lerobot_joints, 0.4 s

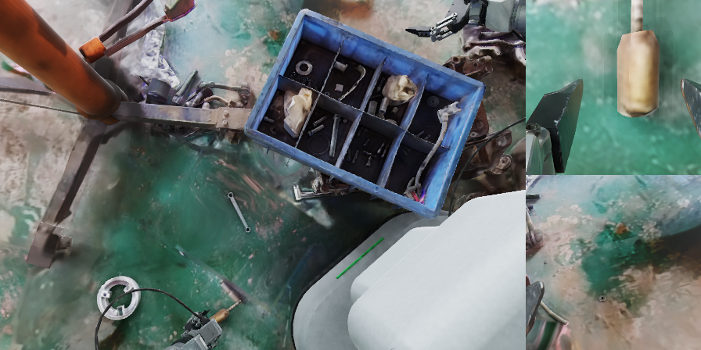R joints -102 44 69 105 37 -29 -40, 415 -456 369, 75 30 -59, 35 -94 -3, 101. L joints 81 -15 10 -84 5 -14 32, 143 420 54, -2 -34 -94, -100 6 0, 57. Camera 247 149 1120, 13 -10 -99, -64 -77 0
{"right_j1.pos": -102.3, "right_j2.pos": 43.6, "right_j3.pos": 68.6, "right_j4.pos": 105.0, "right_j5.pos": 37.1, "right_j6.pos": -29.0, "right_j7.pos": -39.5, "right_grip.pos": 100, "left_j1.pos": 80.9, "left_j2.pos": -14.9, "left_j3.pos": 10.5, "left_j4.pos": -84.3, "left_j5.pos": 4.6, "left_j6.pos": -14.1, "left_j7.pos": 31.9, "left_grip.pos": 57}

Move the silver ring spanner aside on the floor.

{"right_j1.pos": -102.3, "right_j2.pos": 43.6, "right_j3.pos": 68.6, "right_j4.pos": 105.0, "right_j5.pos": 37.1, "right_j6.pos": -29.0, "right_j7.pos": -39.5, "right_grip.pos": 100, "left_j1.pos": 82.7, "left_j2.pos": -13.7, "left_j3.pos": 6.8, "left_j4.pos": -97.6, "left_j5.pos": -13.0, "left_j6.pos": 7.5, "left_j7.pos": 26.8, "left_grip.pos": 57}
